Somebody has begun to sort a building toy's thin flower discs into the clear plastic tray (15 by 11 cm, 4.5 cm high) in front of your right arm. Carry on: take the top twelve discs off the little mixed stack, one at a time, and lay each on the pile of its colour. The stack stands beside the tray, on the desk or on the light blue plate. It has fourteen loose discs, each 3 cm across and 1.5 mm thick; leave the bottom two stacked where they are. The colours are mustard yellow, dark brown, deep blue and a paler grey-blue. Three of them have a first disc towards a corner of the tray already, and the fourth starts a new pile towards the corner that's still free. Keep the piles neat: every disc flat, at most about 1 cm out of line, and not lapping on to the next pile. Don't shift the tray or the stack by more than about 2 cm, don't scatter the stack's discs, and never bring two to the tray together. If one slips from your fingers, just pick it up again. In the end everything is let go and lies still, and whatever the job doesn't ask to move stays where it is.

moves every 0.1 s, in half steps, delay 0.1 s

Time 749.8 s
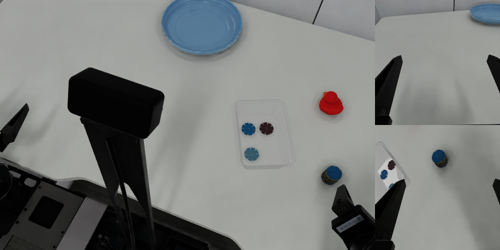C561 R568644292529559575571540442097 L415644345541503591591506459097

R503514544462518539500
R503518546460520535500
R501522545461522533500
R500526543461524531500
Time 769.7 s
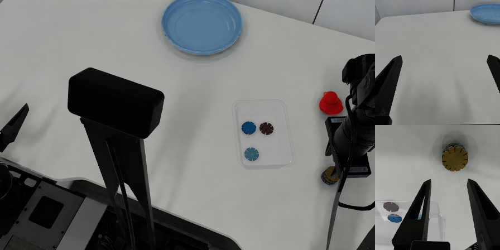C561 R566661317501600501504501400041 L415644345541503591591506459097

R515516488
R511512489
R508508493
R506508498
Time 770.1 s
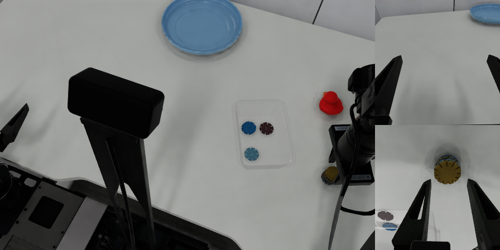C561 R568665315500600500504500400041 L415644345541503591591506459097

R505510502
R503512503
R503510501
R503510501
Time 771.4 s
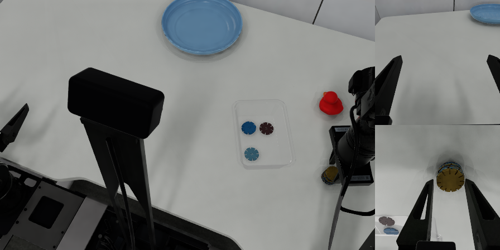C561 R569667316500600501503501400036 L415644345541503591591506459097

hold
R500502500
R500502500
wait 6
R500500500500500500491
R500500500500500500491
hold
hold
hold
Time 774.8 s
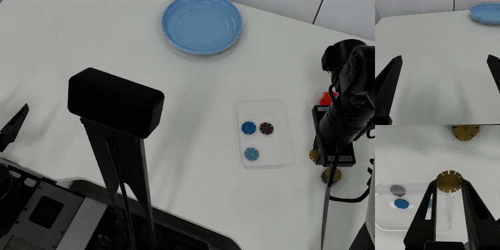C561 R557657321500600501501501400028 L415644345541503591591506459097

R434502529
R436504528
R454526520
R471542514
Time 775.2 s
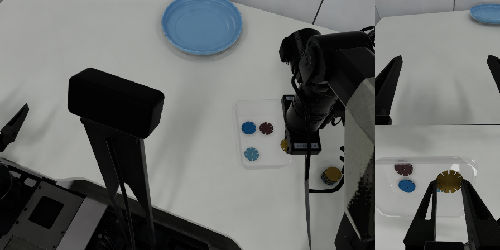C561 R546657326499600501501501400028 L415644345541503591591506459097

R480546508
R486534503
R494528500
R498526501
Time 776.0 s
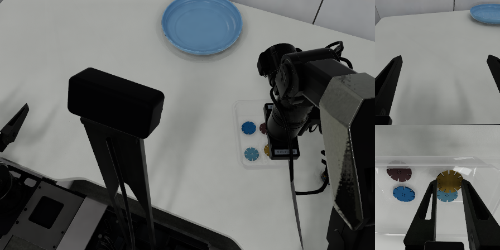C561 R541668328499600501503501400028 L415644345541503591591506459097

R502516499
R502512499
R502510499
R502510499
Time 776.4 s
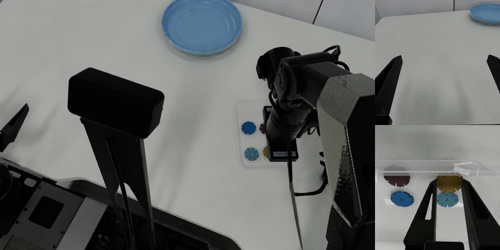C561 R541670328499600501503501400028 L415644345541503591591506459097

R502508499499500498514
R502504499499500498514
R502502499500500500507
hold
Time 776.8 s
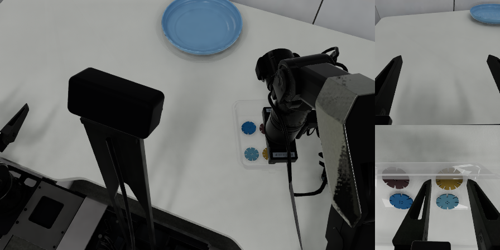C561 R541671328500600501503501400041 L415644345541503591591506459097

hold
hold
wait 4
R500478500
R502454499
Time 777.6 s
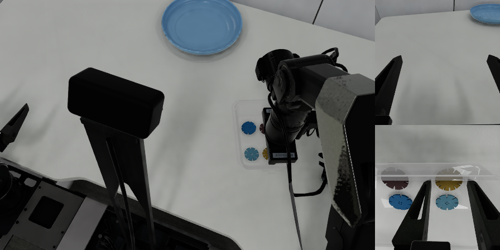C561 R541671328500600500503500400041 L415644345541503591591506459097

R523430493
R543416483
R561444476
R567480473
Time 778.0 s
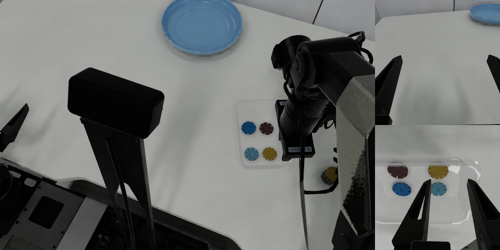C561 R546659325500600500504500400041 L415644345541503591591506459097

R571500467
R545502478
R543510479
R549514476
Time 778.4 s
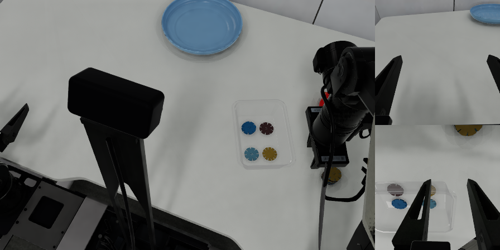C561 R557659320500600500503500400041 L415644345541503591591506459097

R554518472
R539512480
R525516488
R518518491
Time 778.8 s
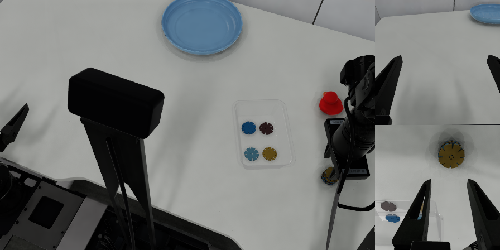C561 R566662316500600500503500400041 L415644345541503591591506459097

R513520490
R512516493
R510512494
R506512500
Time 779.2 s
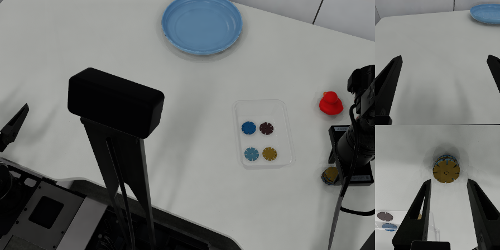C561 R568665315500600500503500400041 L415644345541503591591506459097

R503512503
R501510504
R501510502
R501510504
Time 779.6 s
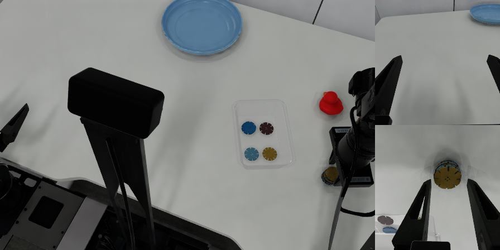C561 R569667315500600501503501400041 L415644345541503591591506459097

R501506502500500500494
R500502500500500500494
hold
hold
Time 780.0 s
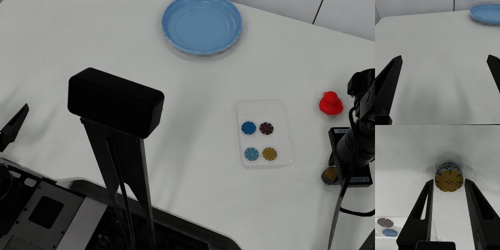C561 R569668316500600501503501400036 L415644345541503591591506459097

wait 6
R500500500500500500491
R500500500500500500491
hold
hold
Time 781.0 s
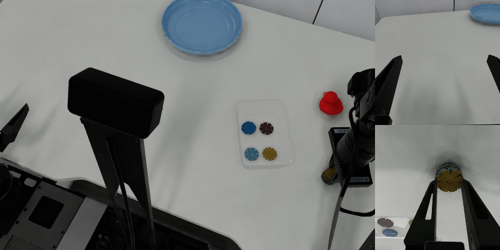C561 R569668316500600501503501400028 L415644345541503591591506459097

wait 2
R500492500
R500482500
R497456503
R492432507
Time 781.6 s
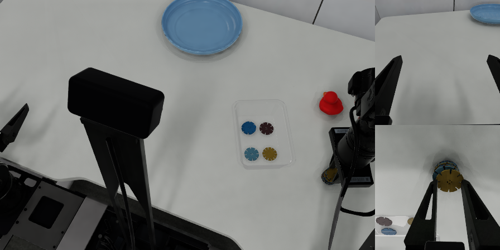C561 R569666315500600499503499400028 L415644345541503591591506459097

R493450509
R497480508
hold
hold
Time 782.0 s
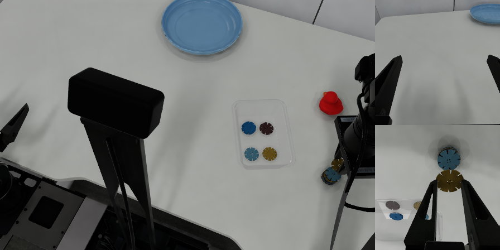C561 R568658316500600501502501400028 L415644345541503591591506459097

hold
R481496507
R463492515
R444492527
R435494530
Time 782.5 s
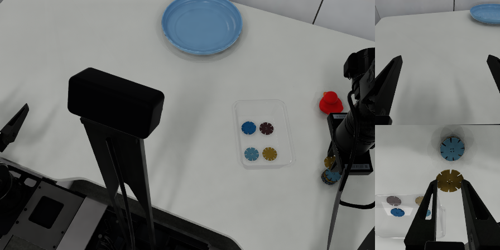C561 R564657318500600501501501400028 L415644345541503591591506459097

R438498529
R438500529
R435500530
R436502528
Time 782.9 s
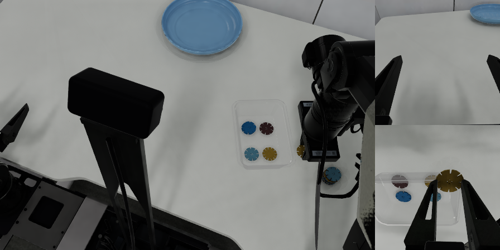C561 R551657323500600501501501400028 L415644345541503591591506459097

R451522522
R467538515
R477542511
R483532505
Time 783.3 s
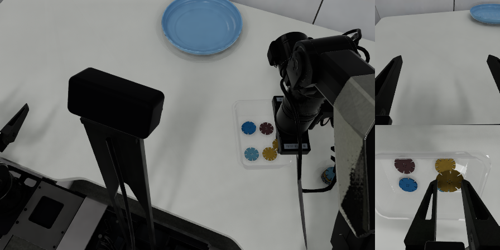C561 R543661328499600501502502400028 L415644345541503591591506459097

R490526502
R496524501
R500522500
R500520500
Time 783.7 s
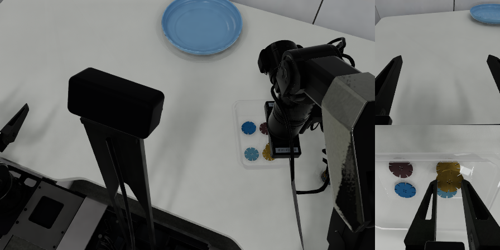C561 R541666328499600501503501400028 L415644345541503591591506459097

R500514500
R500514500
R500516500
R500512500
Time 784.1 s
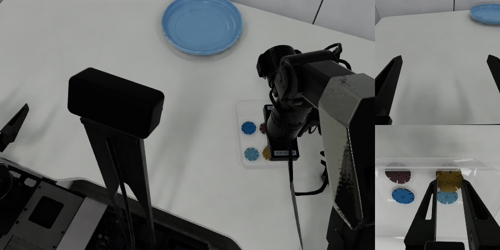C561 R541669328499600501503501400028 L415644345541503591591506459097

R500508500
R499506503
R500506500500500500514
R500504500500500500514
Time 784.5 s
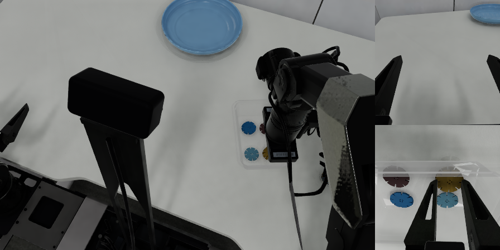C561 R541671328500600501503501400031 L415644345541503591591506459097

R500502500500500500508
hold
hold
hold
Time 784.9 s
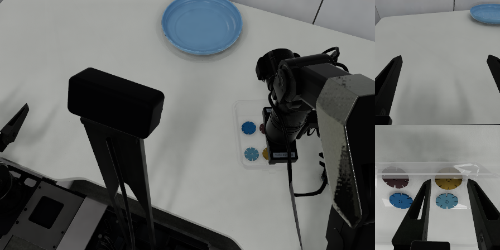C561 R541671328500600501503501400042 L415644345541503591591506459097

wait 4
R500476500
R502452499
R523428493
R545416484
R564446477
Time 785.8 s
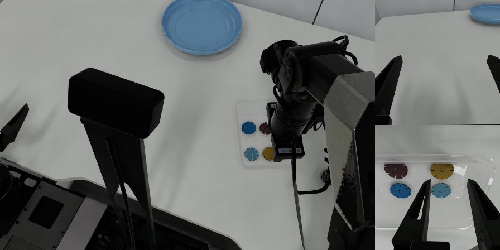C561 R542665327500600498504498400042 L415644345541503591591506459097

R569480474
R571500467
R547502477
R545510478
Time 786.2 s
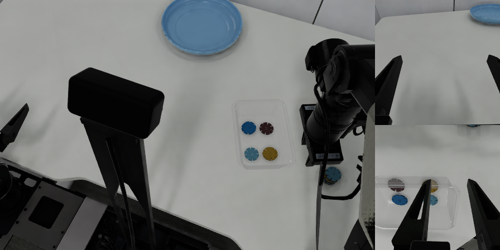C561 R556658321500600500503500400042 L415644345541503591591506459097

R551514476
R554516472
R539512480
R527516487
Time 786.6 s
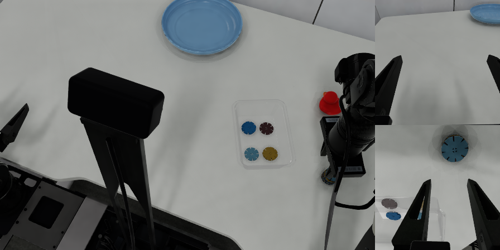C561 R564661317500600500503500400042 L415644345541503591591506459097

R520518490
R514518492
R512514493
R510512494
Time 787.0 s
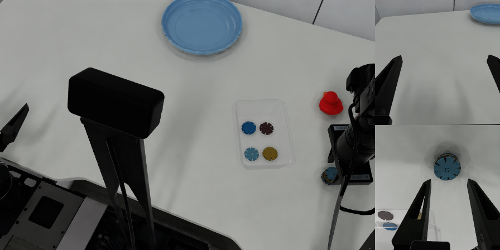C561 R568665315500600500503500400042 L415644345541503591591506459097

R506512500
R503512503
R501510504
R501508502
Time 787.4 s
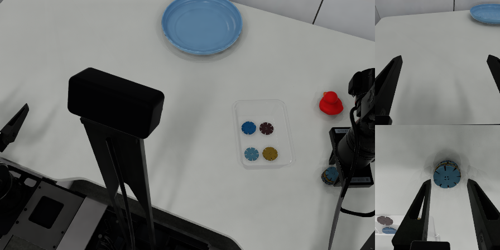C561 R569667315501600501503501400042 L415644345541503591591506459097

R501508504
R501504502500500500494
R502502499500500500494
hold
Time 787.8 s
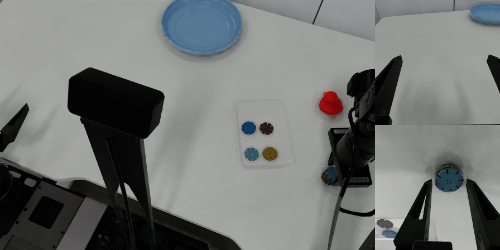C561 R569668316500600501503501400038 L415644345541503591591506459097

hold
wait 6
R500494500500500500506
R499488498500500500506
R499492498
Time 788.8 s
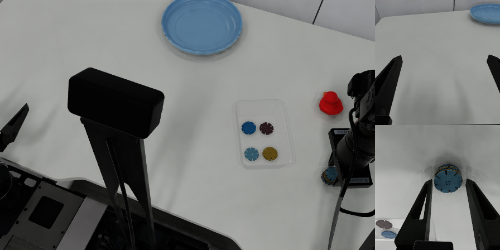C561 R569668315500600500503500400040 L415644345541503591591506459097

R501500504
R501504504
R501506504
R501504502500500500494
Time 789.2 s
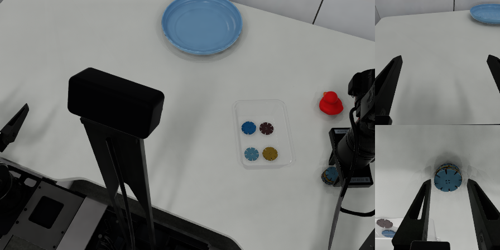C561 R569668316500600501503501400042 L415644345541503591591506459097

R500502500498500501494
hold
hold
hold
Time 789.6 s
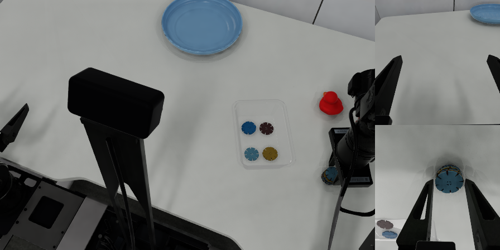C561 R569668316500600500503500400036 L415644345541503591591506459097

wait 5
R500494500500500500506
R499488498500500500506
R500492500
R501500502
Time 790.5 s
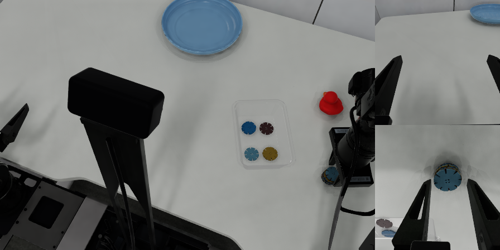C561 R569668315500600499503499400041 L415644345541503591591506459097

R501506504
R501508504
R499504503502500499494
R499504498500500500494
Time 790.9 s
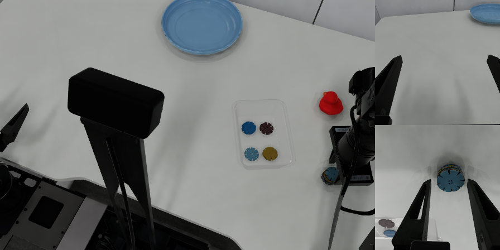C561 R570668316500600500503500400042 L415644345541503591591506459097

R499502498
hold
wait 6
R500500500500500500491
R498500501500500500491
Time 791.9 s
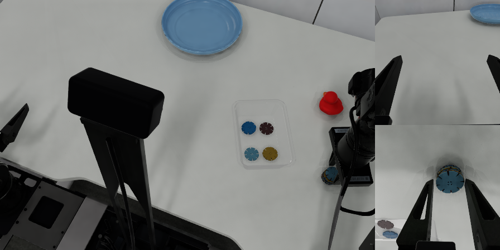C561 R570668316500600500503500400036 L415644345541503591591506459097

R500500500500500500495
hold
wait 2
R500490500
R500482500
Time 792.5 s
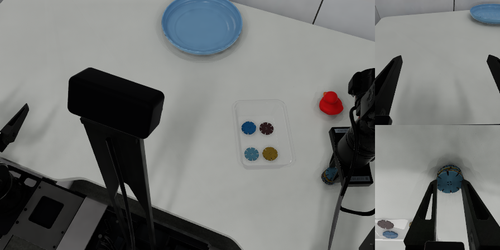C561 R570668316500600500503500400028 L415644345541503591591506459097

R495454504
R490430506
R493448509
R496478506
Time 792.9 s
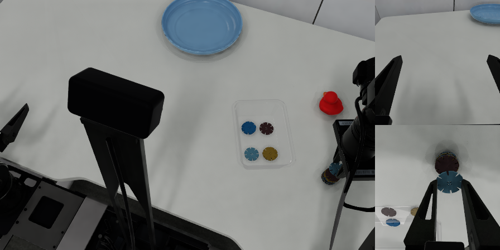C561 R569660316500600499502499400028 L415644345541503591591506459097

R497496499
hold
hold
R475496508
R452494515
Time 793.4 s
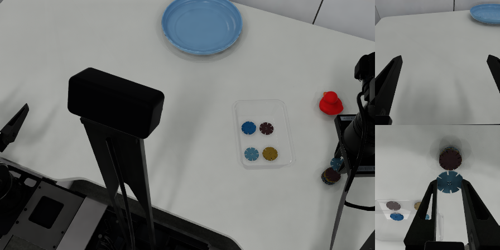C561 R568658317500600500502500400028 L415644345541503591591506459097

R435494521
R430496524
R428498524
R451500517
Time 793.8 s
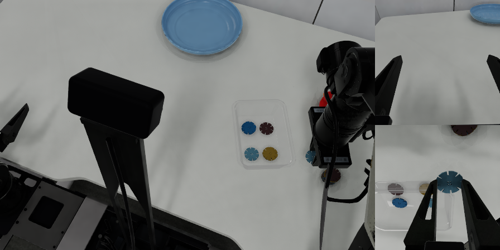C561 R556657320500600500501500400028 L415644345541503591591506459097

R450500516
R441500519
R428500524
R450502516
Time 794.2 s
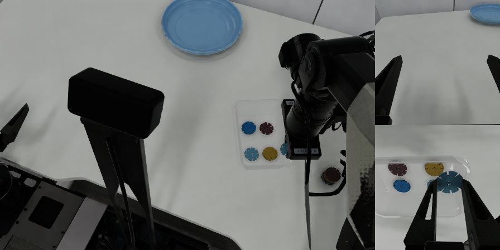C561 R546657323500600500501500400028 L415644345541503591591506459097

R457518515
R457530515
R455534516
R470528510
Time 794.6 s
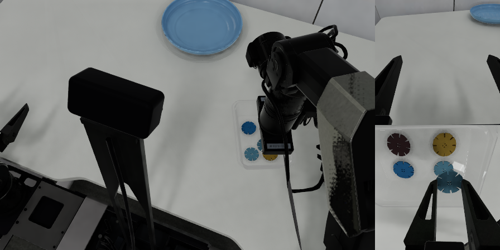C561 R535660327499600501502501400028 L415644345541503591591506459097

R484528504
R496528501
R499526498
R499522498
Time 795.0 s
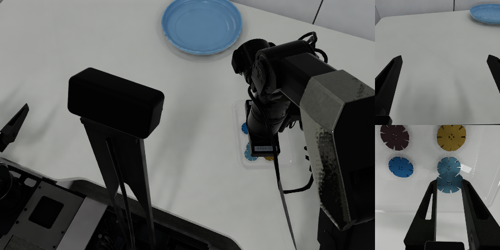C561 R532665328499600501503501400028 L415644345541503591591506459097

R500520500
R500514500
R502514499
R500516500
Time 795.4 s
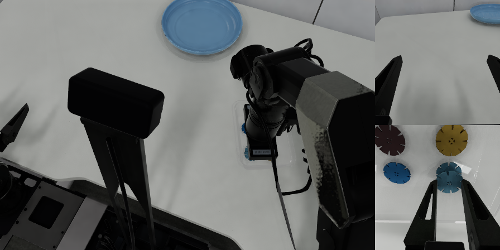C561 R531669328499600500503500400028 L415644345541503591591506459097

R500512500
R502510499
R503508501
R502506499502500499514
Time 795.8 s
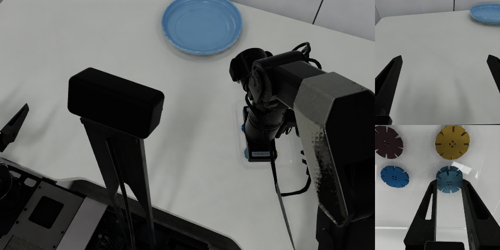C561 R531670328499600500503500400028 L415644345541503591591506459097

R501504502502500499514
R502500499499500498507
hold
hold
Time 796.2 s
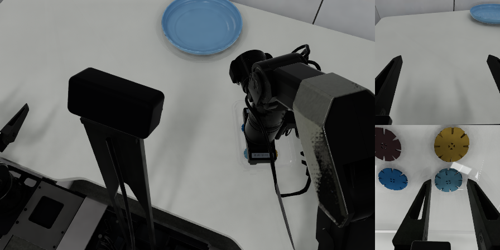C561 R532671328499600500503500400041 L415644345541503591591506459097

hold
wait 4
R500478500
R502458499
R522434496
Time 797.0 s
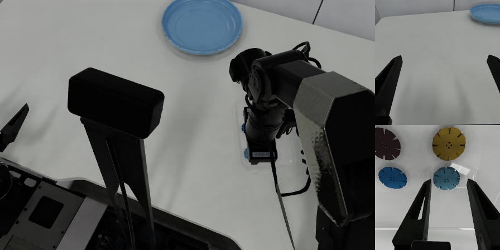C561 R532669328500600499503499400041 L415644345541503591591506459097

R541420490
R561446484
R570480481
R576500474
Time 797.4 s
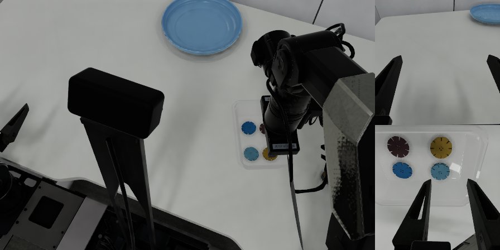C561 R538658326500600500504500400041 L415644345541503591591506459097

R576504474
R575502472
R573500473
R569512474
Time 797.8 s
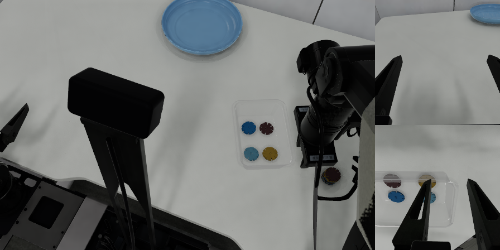C561 R554658320500600499504499400041 L415644345541503591591506459097

R562522477
R552522479
R537516485
R526518490
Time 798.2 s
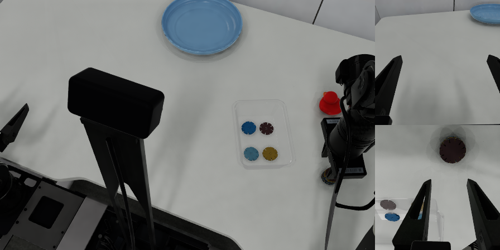C561 R565662316501600499503499400041 L415644345541503591591506459097

R519522493
R514522492
R512518493
R509514494
